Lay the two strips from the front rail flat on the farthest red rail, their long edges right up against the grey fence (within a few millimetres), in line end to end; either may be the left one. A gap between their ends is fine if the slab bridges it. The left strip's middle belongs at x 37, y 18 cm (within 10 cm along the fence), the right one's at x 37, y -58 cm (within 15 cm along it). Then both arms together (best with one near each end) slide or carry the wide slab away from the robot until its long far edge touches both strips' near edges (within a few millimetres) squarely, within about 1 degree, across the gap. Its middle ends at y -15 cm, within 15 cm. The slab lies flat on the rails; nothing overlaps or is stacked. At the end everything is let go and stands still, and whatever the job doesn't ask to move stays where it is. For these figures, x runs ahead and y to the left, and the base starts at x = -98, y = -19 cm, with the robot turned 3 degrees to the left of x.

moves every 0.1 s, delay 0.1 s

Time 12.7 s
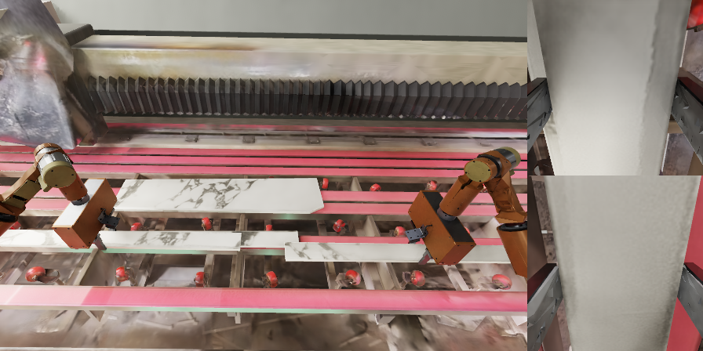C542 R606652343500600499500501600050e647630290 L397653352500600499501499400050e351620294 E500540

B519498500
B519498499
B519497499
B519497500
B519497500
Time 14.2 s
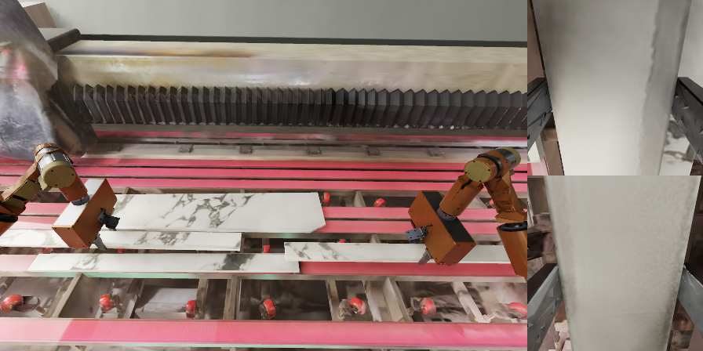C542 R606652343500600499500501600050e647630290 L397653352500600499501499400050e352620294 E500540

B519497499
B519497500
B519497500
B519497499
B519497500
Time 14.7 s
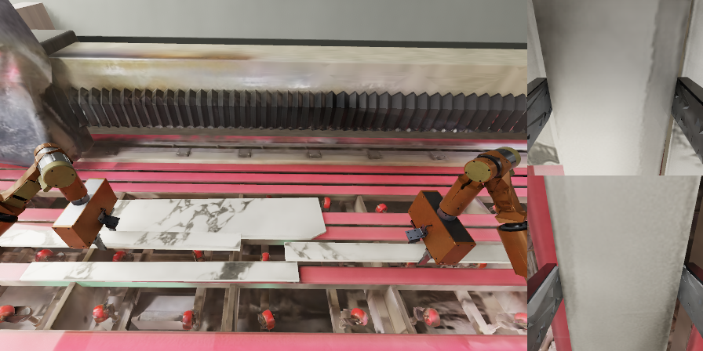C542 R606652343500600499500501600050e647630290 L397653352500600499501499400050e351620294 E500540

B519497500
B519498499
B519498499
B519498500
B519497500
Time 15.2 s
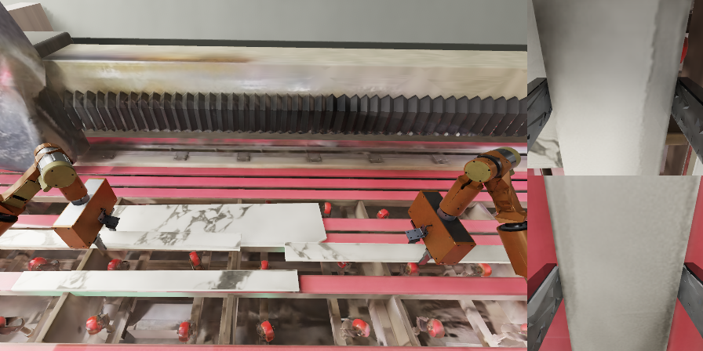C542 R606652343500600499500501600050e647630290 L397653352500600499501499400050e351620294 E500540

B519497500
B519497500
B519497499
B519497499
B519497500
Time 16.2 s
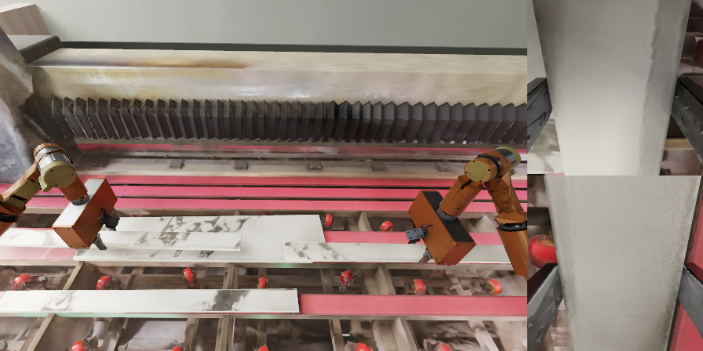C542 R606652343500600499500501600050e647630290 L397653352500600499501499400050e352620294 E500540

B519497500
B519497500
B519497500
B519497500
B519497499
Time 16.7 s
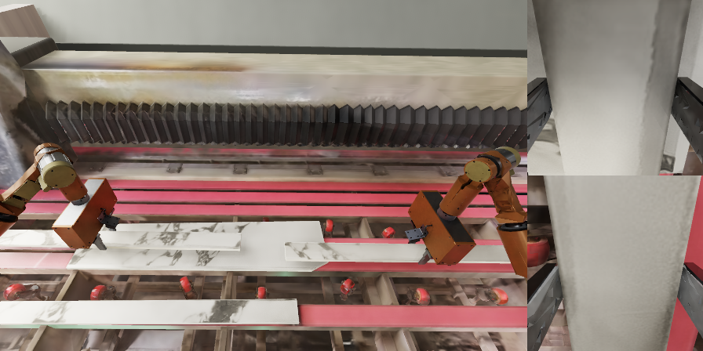C542 R606652343500600499500501600050e647630290 L397653352500600499501499400050e351620294 E500540

B519497499
B519497500
B519497500
B519498500
B519498499
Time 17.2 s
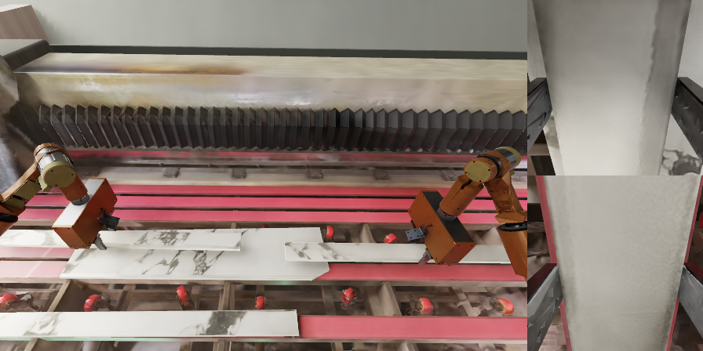C542 R606652343500600499500501600050e647630290 L397653352500600499501499400050e351620294 E500540

B519498499
B519497500
B519497500
B519497499
B519497500
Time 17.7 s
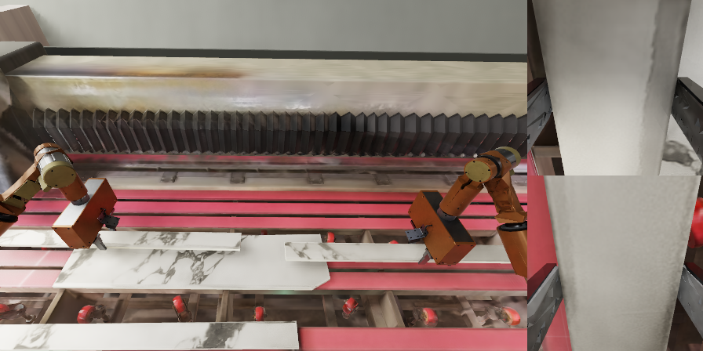C542 R606652343500600499500501600050e647630290 L397653352500600499501499400050e351620294 E500540

B519497500
B519497499
B519497500
B519497500
B519498499
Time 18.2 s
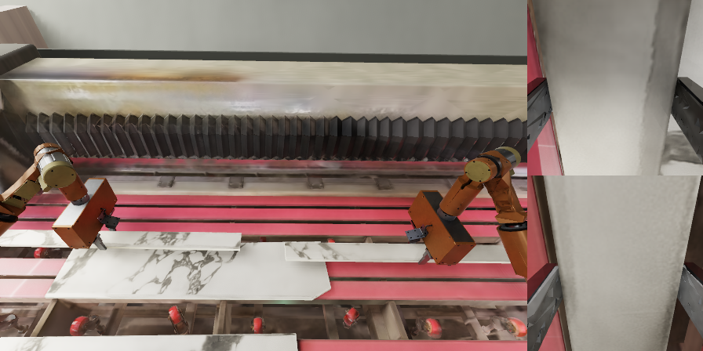C542 R606652343500600499500501600050e647630290 L397653352500600499501499400050e351620294 E500540

B519498500
B514498500
B510498500
B505499500
hold
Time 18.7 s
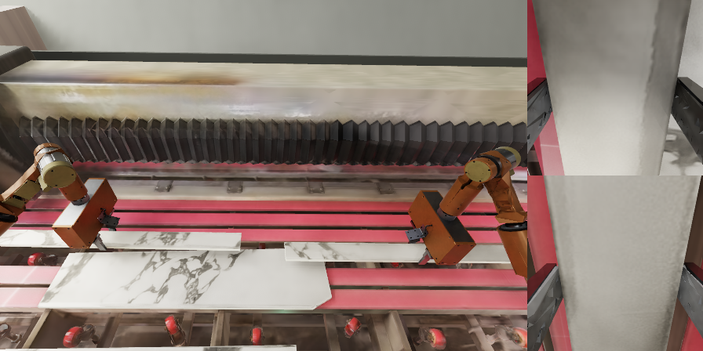C542 R606652343500600499500501600050e647629290 L397653352500600499501499400050e352620294 E500540

hold
hold
R500501506 L501501505
R499502512501500500490 L501501510501499500490
R498501514 L501501511
R499501513502500500490 L502501511
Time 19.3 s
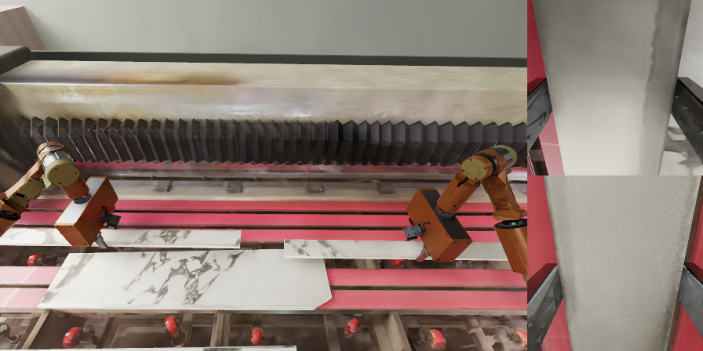C542 R606653346500600500500500600050e646629291 L397653354499600500502500400050e352620295 E500540

R499501514 L501502511501500500490
R499502514 L501502511
R499501514501499500490e491501505 L501501511502500500490
R499501510e491503502 L501500508
R499501510502500500490 L501501508
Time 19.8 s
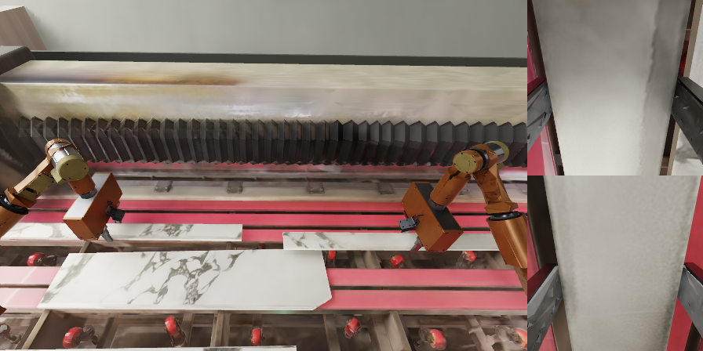C542 R606654354501600502499498600050e644628294 L397655360499600502502502400050e354619297 E500540

R498501512 L501502510
R499501514 L501502511502500500490
R499502514501500500490 L501501511
R499502514 L501501511
R499501514502500500490 L501501511501500500490
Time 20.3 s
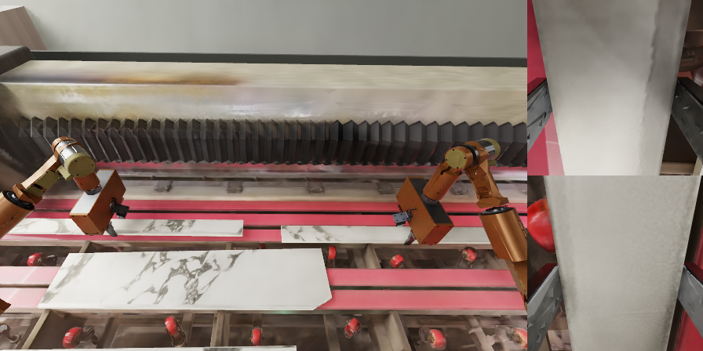C542 R605655360501600504500496600050e641628296 L398656365499600503502503400050e355618299 E500540

R498501514e489502504 L502501511
R499501509e488503503 L501501508501500500490
R498501510 L501501508
R498501513501500500490 L501502510502500500490
R499501514502500500490 L501501511
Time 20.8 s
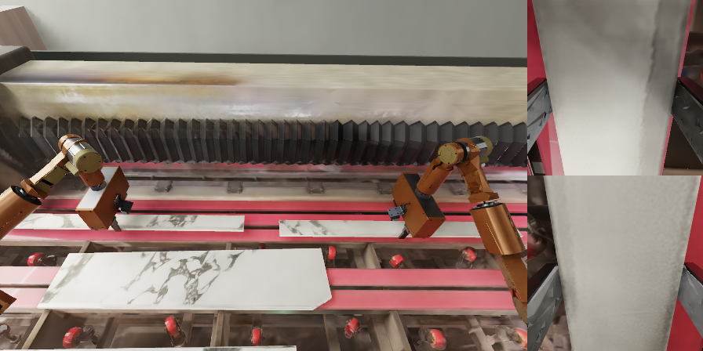C542 R604656366500600505499495600050e637627299 L398657370499600505502505400050e357617301 E500540

R499501514 L501501511
R498501514502499500490 L502501511501500500490
R498501514e489501504 L502502511502500500490
R499501514e487501504 L501502511
R499501510 L501500508
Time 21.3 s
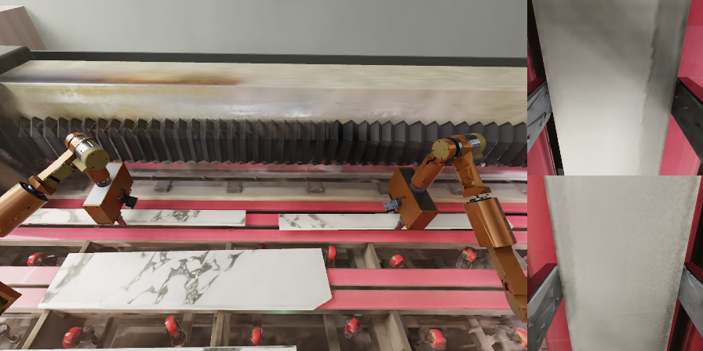C542 R604657375501600508499492600050e634626302 L399658376499600508502508400050e359616303 E500540

R498501510502500500490 L501501508501500500490
R499502513 L501502510502500500490
R499502514 L501502511
R499501513501500500490 L501502511501500500490
R499501513e489501503 L501502510502500500490
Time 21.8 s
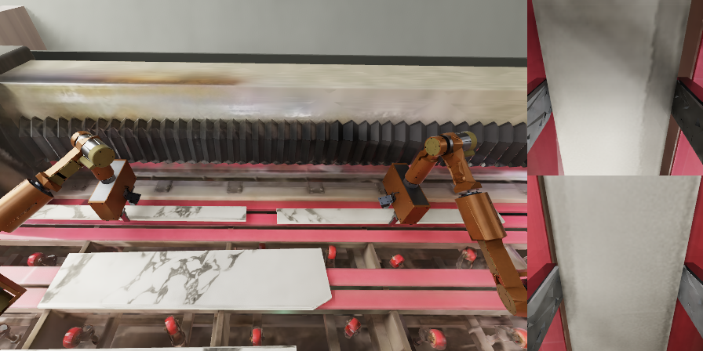C542 R603659380501600510499490600050e631625304 L399659381499600510502510400050e360615305 E500540

R499502512502500500490e488501502 L501502509
R498502510 L501501508
R499503507 L501503507
R500505505 L501505506
R500503503 L500503503
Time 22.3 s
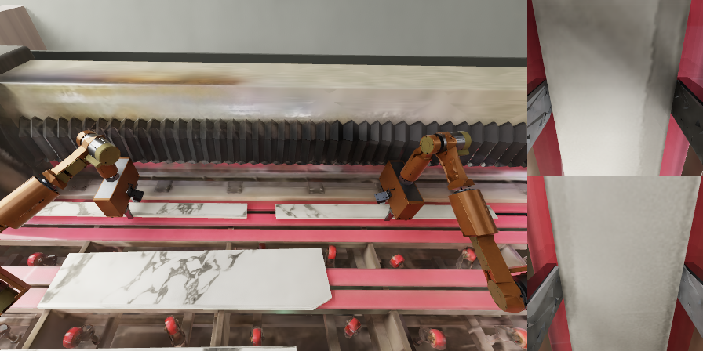C542 R602660385500599512499488599050e628625305 L399661385499599511502511401050e362614306 E500540

R499503502 L500503502
R500505503e491504498 L500505502
R500505503e490504498 L500505502
R499504501 L500504501
R500503500 L500503501
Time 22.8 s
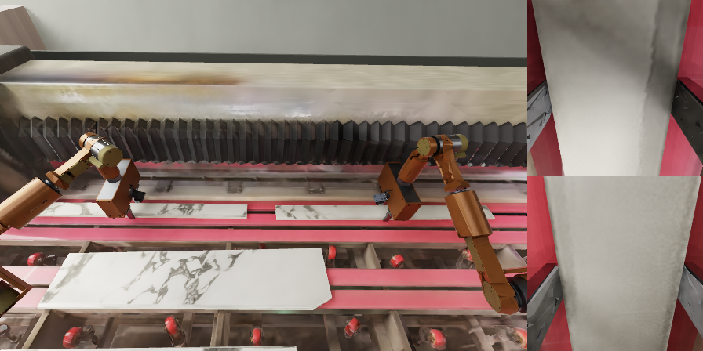C542 R602663386501599512499488599050e625626305 L399663386499599511502511401050e363615306 E500540

hold
hold
R500500501500500500514 L500500500501499500516
R500500501500500500514 L500500500501499500516
R500499501501500500509 L500500501500500500509
hold
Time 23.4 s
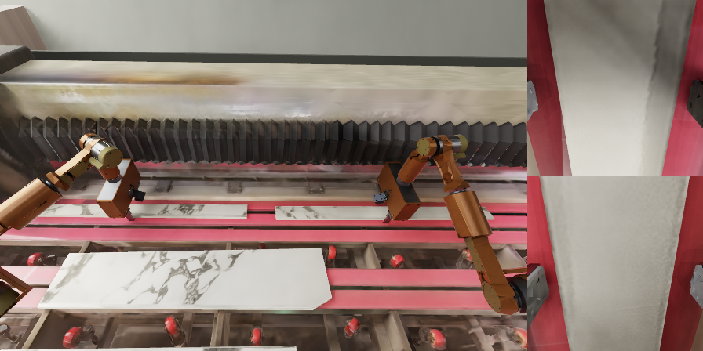C542 R602663387500599512499488599065e625626305 L399663387499599512502512401066e362615306 E500540

hold
hold
R500496499508500500500 L502496500509500500500
R501492499517500501500 L504492499517500500500
R502494497519500500500 L504494497518500500500
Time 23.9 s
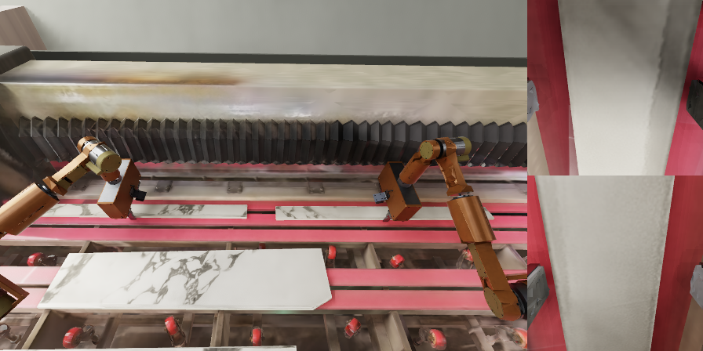C542 R602661387500598522499478598065e626629301 L401662387499598521503522402065e361617303 E500540

R501496496518500500500e507524462 L502496496518500501500
R501498497514500500500e503519468 L502499496514501501500
R501501497510500500500 L501501497510500500500
R500501497509500500500 L501502498509500500500
R500501497509500500500 L502501498509500500500
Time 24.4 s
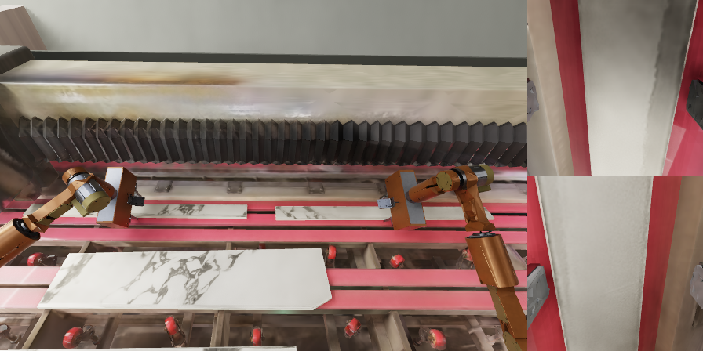C542 R603659387499587549499451587065e631639285 L402660386498587550502550413065e353625290 E500540

R500500498506500500500 L501501498505500500500
L500502499
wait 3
R501499500 L499499500
R500498501 L499496501
R500499503 L500498502
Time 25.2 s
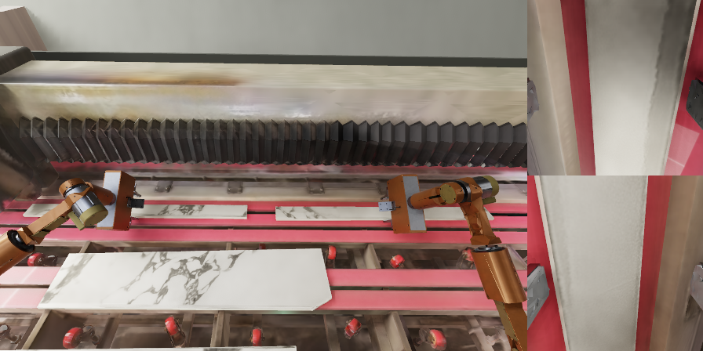C542 R602659386499584554499446584065e632641280 L402659386498584554502554416065e352626286 E500540

R500499504 L501499504
R500498504 L500498504
R500497504 L500498504
R500497504 L500498504
R500497505 L500497504
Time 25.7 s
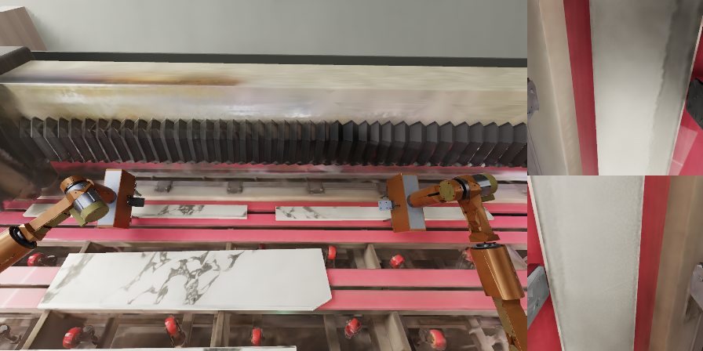C542 R603659387499585553499447585065e632640282 L402659387498585553501553415065e352625288 E500540

R500498506 L500498506
R500498507 L500499507
R500498506 L501499506
R500499506 L501500505
R500499506 L500500505
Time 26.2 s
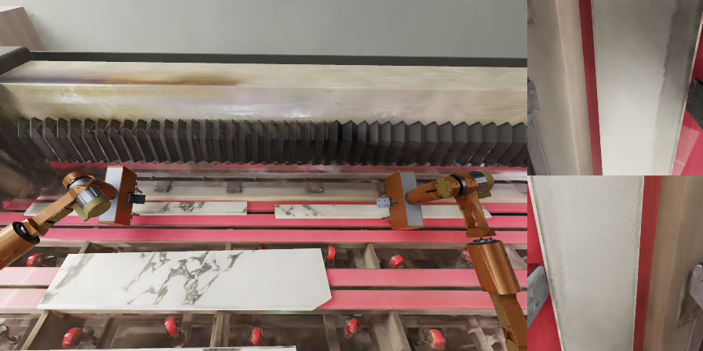C542 R602659390499585553499447585065e631639283 L402658390498585553502553415065e353625290 E500540

R500498505 L500499505
R500498505 L500499504
R500499505 L500499503
R500499504 L501500504
R500498504 L500500504
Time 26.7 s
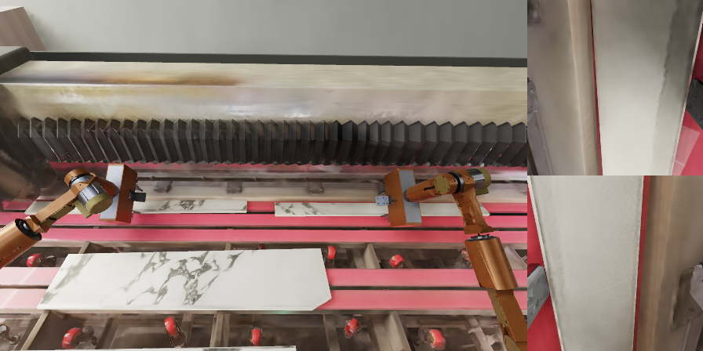C542 R602659392499585553499447585065e631639285 L402658392498585553502553415065e354624291 E500540

R500499504 L500499504
R500499504 L500499503
R500499503 L500500503
R500499504e494501502 L500500503
R500499504e493500502 L501499503
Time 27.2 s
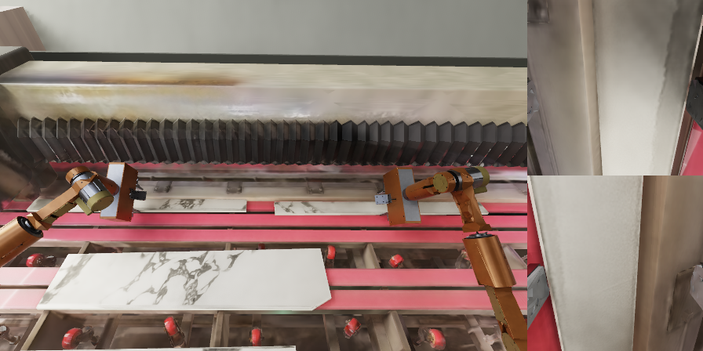C542 R602659393499585553499447585065e630638286 L401658393498585553501553415065e354624292 E500540

R500499504 L501499503
R500499504 L500500504
R500498505 L500500504
R500499504 L501500503
R500499502
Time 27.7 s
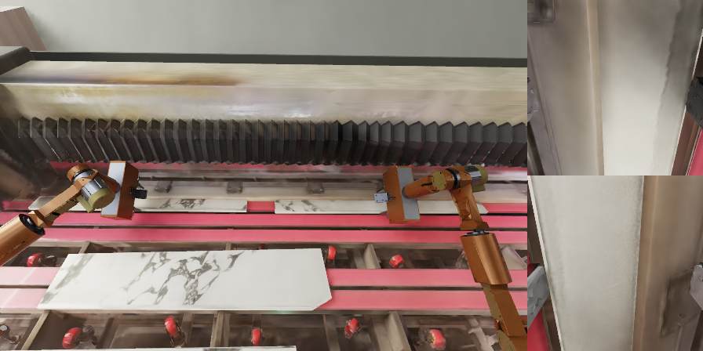C542 R602659395499585553499447585065e629638286 L402658395498585552501552415065e355623293 E500540

R500498501
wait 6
R500499497 L500500497
R500499492 L500500492
R489488482496500500486 L510488481497500500486
R479477473492500500486 L519477471492500500486
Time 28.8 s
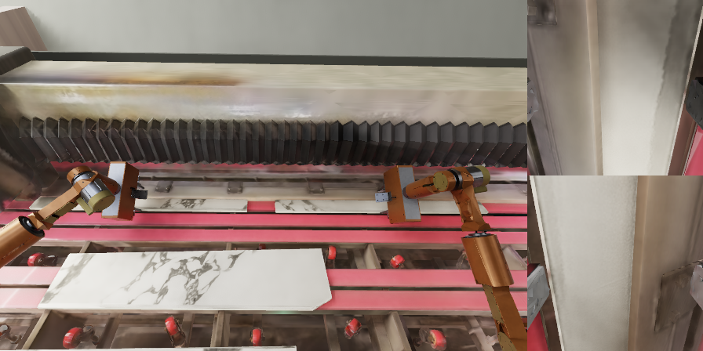C542 R602657392500585552499448585060e628638287 L403657392498585552502552415061e355624293 E500540

R475472472492500500483 L523473470491500500483
R475472471491500500486 L524472470491500500486
R475472472491500500483 L524473470491501500482
R475472472492500500486 L524472471492501499485
R475472471492500500483 L523472470492500499482
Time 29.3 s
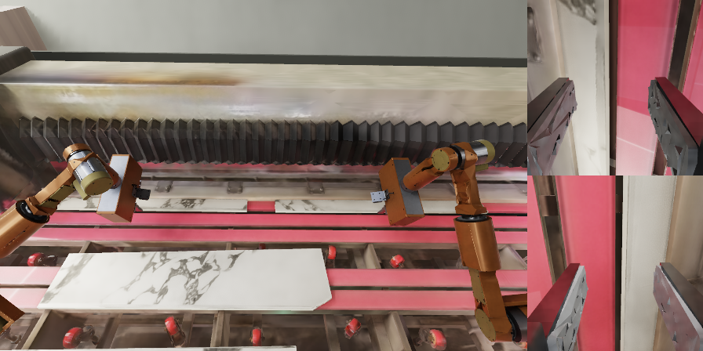C542 R589643376500593537499463593028e619634296 L414643376498593537502537407029e363621301 E500540

R475471472491500500486 L523473470491500500485
R475471472491500501483 L524473470491501500483
R474472471492500501486e467486518 L524472470491501500486
R485484484496499500500e478492509 L514484483495500500500
R495495497 L505495497
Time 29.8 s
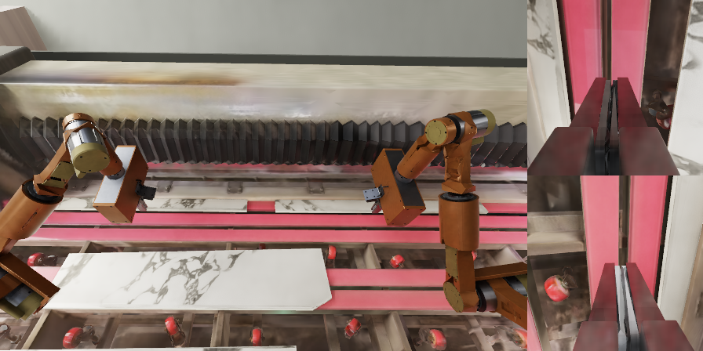C542 R576629361499598522499478598000e606628306 L426629360499598522502522402000e377617310 E500540

R501500500
hold
B497503500
B494507500
B491510500
B488513500
B487514500
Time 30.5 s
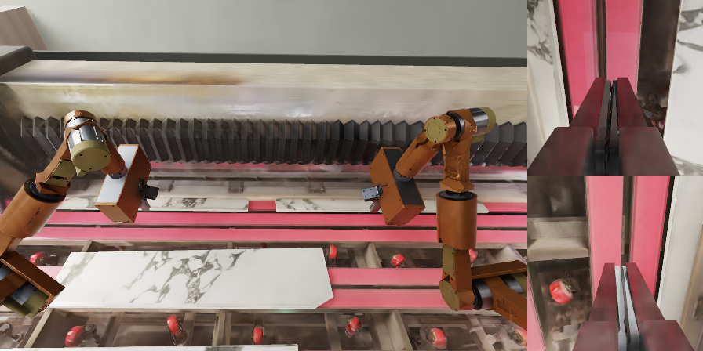C542 R575628361499598522499478598000e605627306 L428629360499598522502522402000e379617311 E500540

B487514500
B487515500
B487515500
B487515500
B487515500
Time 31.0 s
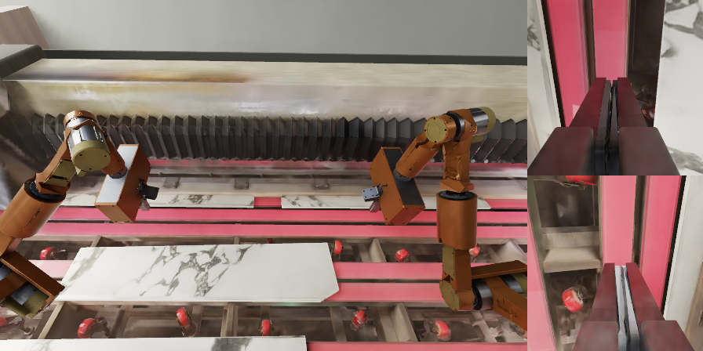C542 R575628361499598522499478598000e605627306 L428629360499598522502522402000e379617311 E500540

B487514500
B487514500
B487514500
B487514500
B487514500
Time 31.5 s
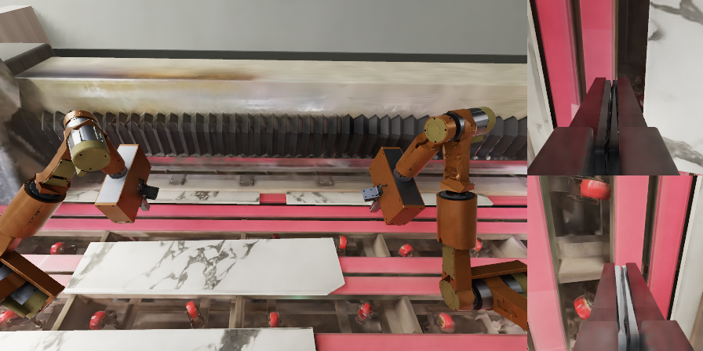C542 R575628361499598522499478598000e605627306 L428629360499598522502522402000e379617311 E500540

B487515500
B487515500
B487515500
B487515500
B487514500
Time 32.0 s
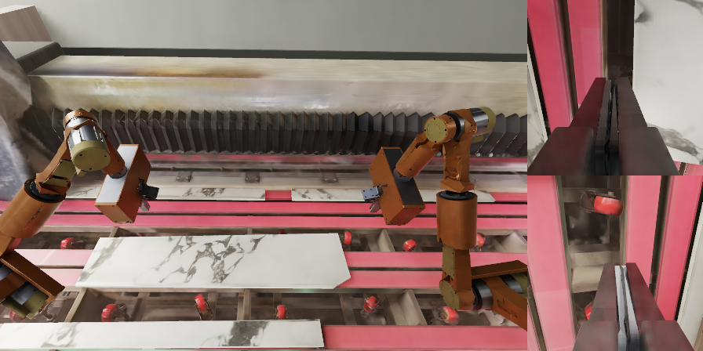C542 R575628361499598522499478598000e605627306 L428629360499598522502522402000e379617311 E500540

B487514501
B487514500
B487514500
B487515500
B487515500
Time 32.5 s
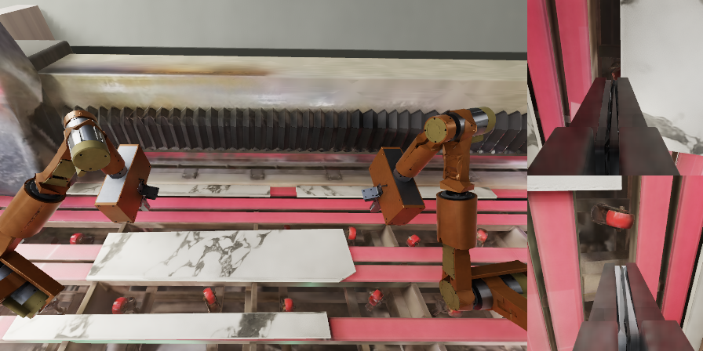C542 R575628361499598522499478598000e605627306 L428629360499598522502522402000e379617311 E500540

B487515500
B487514500
B487514500
B487514500
B487514500
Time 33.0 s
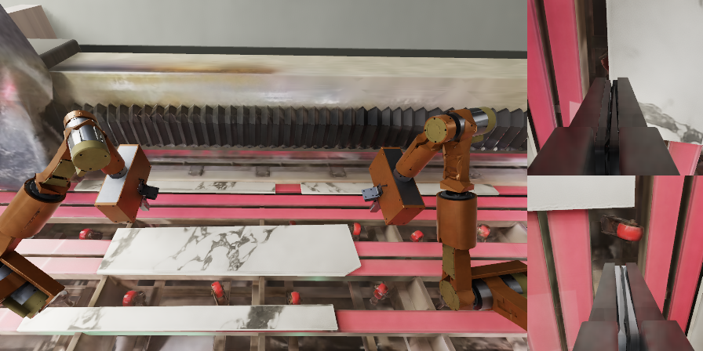C542 R575628361499598522499478598000e605627306 L428629360499598522502522402000e379617311 E500540

B487515501
B487515501
B487515500
B487514500
B487514500
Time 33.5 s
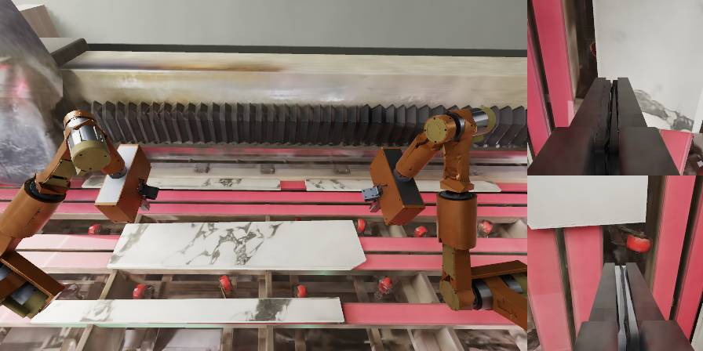C542 R575628361499598522499478598000e605627306 L428629360499598522502522402000e379617311 E500540

B487514500
B487514500
B487515500
B487515500
B487515500
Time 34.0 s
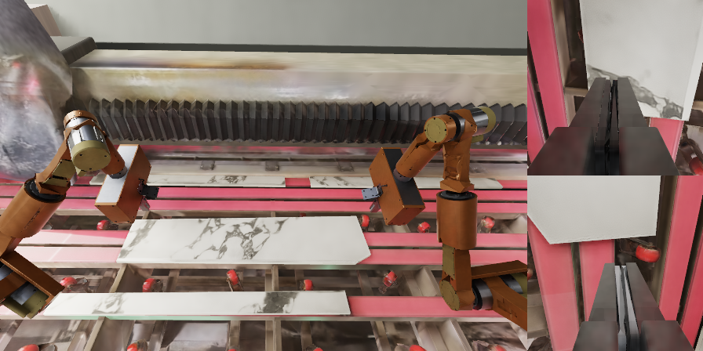C542 R575628361499598522499478598000e605627306 L428629360499598522502522402000e379617311 E500540

B487514500
B487514500
B487514500
B487514500
B486515500
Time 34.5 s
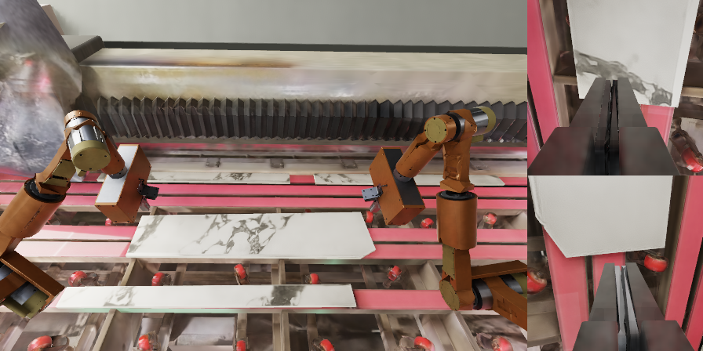C542 R575628361499598522499478598000e605627306 L428629360499598522502522402000e379617311 E500540

B486515500
B487515501
B487515500
B487514500
B487514500
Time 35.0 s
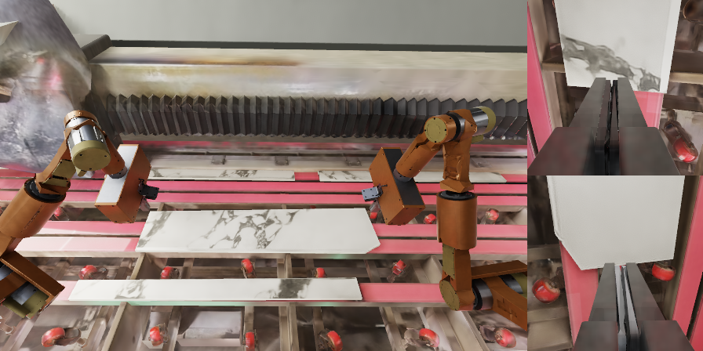C542 R575628361499598522499478598000e605627306 L428629360499598522502522402000e379617311 E500540

B487514500
B490511500
B493507500
B496504500
hold
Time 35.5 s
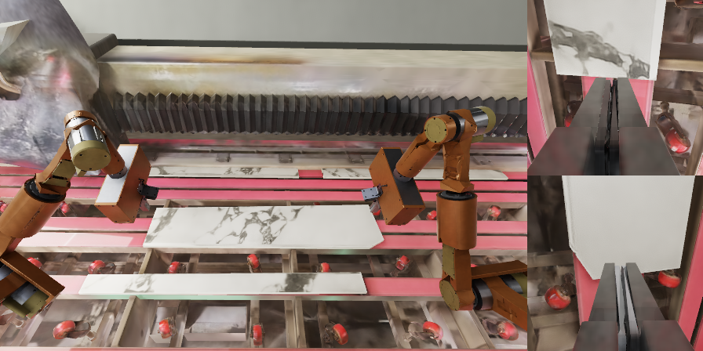C542 R575628361499598522499478598000e605627306 L428629360499598522502522402000e379617311 E500540

hold
hold
R498506498499500500500 L501506499
R497511496498500500500 L503511497498500500500
R497513495497500500500 L503513495
R497513496 L503513496498500500500
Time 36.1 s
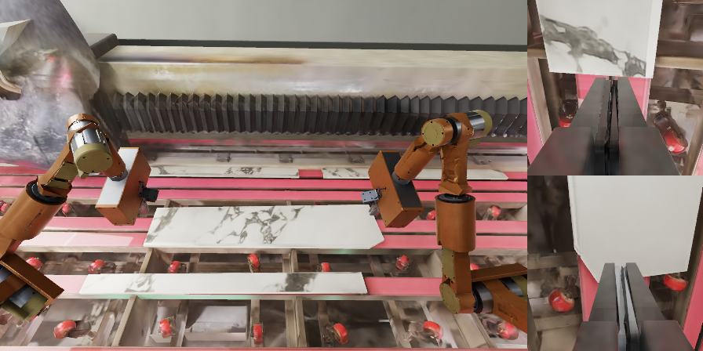C542 R575631360499598520499480598000e605628305 L427631359498598520503520402000e378618309 E500540

R497513496498501500500 L503514496497500500500
R497513495497501500500 L504513496497500500500
R497513495497500500500 L503513495
R498510496e492506492 L503510496498500500500
R498510496498500500500e492506492 L503511497
